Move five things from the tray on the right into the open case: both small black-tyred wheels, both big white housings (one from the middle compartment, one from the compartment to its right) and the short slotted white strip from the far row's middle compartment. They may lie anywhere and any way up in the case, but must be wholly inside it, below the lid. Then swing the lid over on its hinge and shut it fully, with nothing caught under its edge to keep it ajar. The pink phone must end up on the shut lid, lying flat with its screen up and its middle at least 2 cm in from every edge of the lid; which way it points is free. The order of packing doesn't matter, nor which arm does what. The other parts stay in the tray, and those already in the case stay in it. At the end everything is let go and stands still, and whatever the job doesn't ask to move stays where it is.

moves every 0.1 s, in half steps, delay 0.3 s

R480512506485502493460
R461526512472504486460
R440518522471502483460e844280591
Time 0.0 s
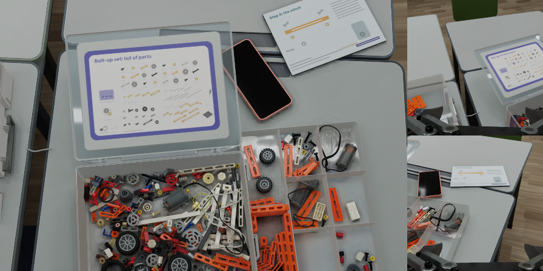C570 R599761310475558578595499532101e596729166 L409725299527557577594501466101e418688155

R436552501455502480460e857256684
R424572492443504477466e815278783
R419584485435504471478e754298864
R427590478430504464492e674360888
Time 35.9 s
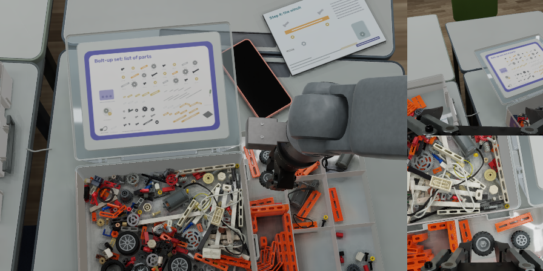C570 R528782331485599501506500600029e594641308 L409725299527557577594501466101e418688155

R441496461502494502490
R438500456499492504490
R440502456499494504490
R440502456499494504490
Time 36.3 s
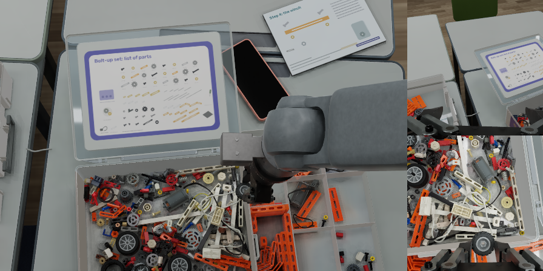C570 R516779324482598500502500600029e588638308 L409725299527557577594501466101e418688155

R440504454499492504490
R445522461499492504490
R454538467499492504490
R464538476499494504490
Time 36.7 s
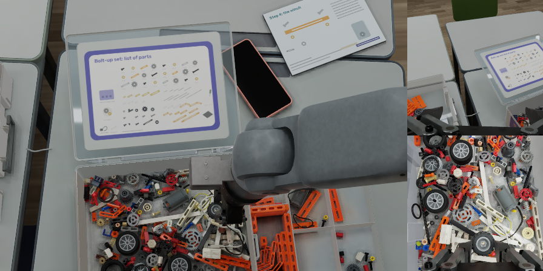C570 R504779315480598499497500600029e582640310 L409725299527557577594501466101e418688155

R482536488
R492534498502498502490
R500534502e510540512
R500528502500498500490e514538511
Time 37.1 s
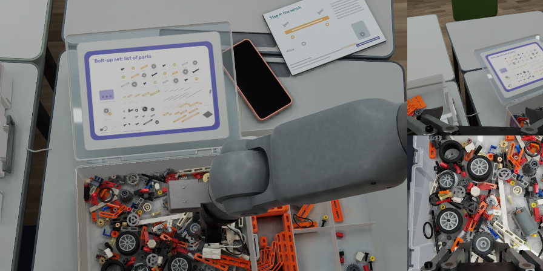C570 R496785309477597498493501600029e575646313 L409725299527557577594501466101e418688155

R498522500
R498512500
R500510502
R499512504
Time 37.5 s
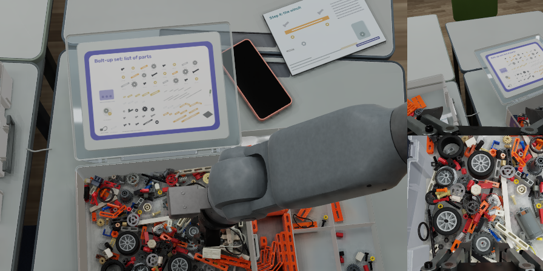C570 R496791309477597498491500600029e576652314 L409725299527557577594501466101e418688155

R500514502
R500514500e507518504
R500514502e509520504
R500510502
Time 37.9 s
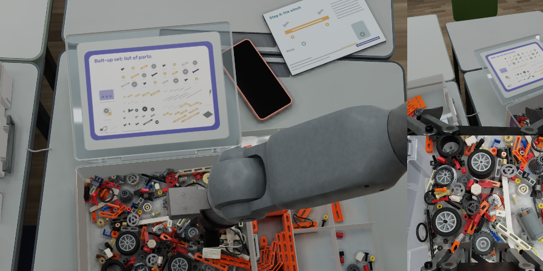C570 R495793309477597497491501600029e576655315 L409725299527557577594501466101e418688155

R498504502502500502514
R500502502502500502512
R500502500500498500511
hold
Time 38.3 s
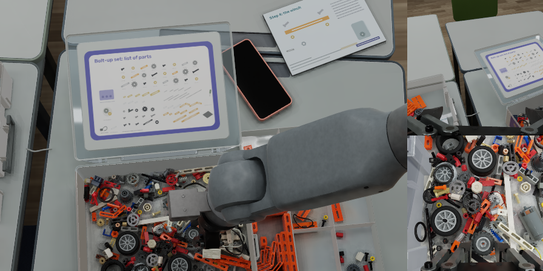C570 R496795309477597497491500600029e576657316 L409725299527557577594501466101e418688155

hold
hold
hold
hold
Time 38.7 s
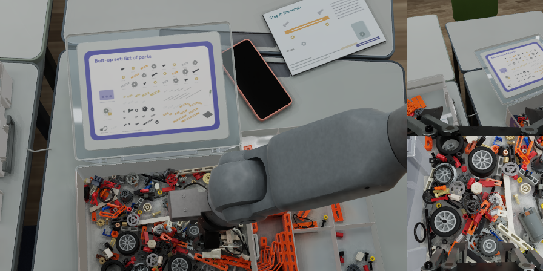C570 R495795309476597497490500600040e577657315 L409725299527557577594501466101e418688155

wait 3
R500468500
R500434500500498498500
R509416516501496494500
R523418527502492490500
R537450547504492491500
R543480554504494493500
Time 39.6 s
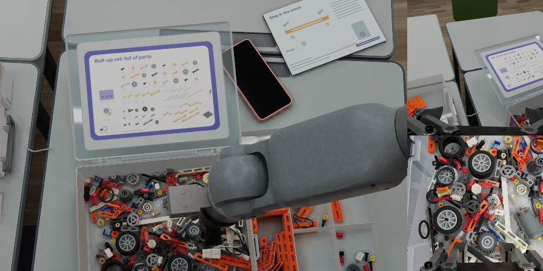C570 R496788310478598497489501599040e578652314 L409725299527557577594501466101e418688155

R546496551501498494500
R544496553501498494500
R547498555501496494500e504482493
R543500554501498494500
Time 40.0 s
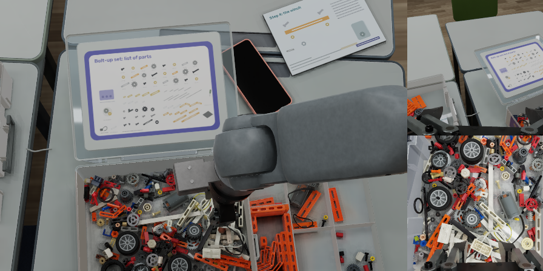C570 R504779318485599498484500599040e579642311 L409725299527557577594501466101e418688155

R545498555503498495500
R547498555503496495500
R546498553501496494500
R546504553502496492500
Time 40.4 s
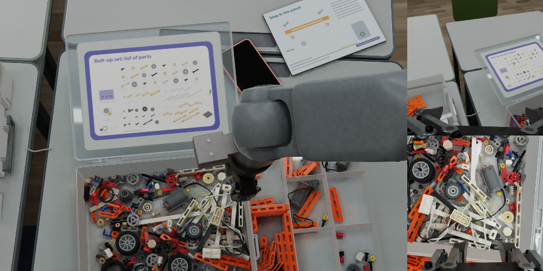C570 R513779328489599498481500598040e580639310 L409725299527557577594501466101e418688155

R544508553502496492500e515518505
R539508545501496494500e521522507
R523506527
R513516517500500498500
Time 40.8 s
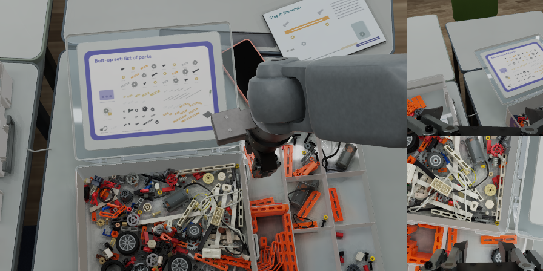C570 R523779339495600499477500597040e581639309 L409725299527557577594501466101e418688155

R514526513
R510528508498498498500
R508522508500498498500
R507516508500498498500e510524508
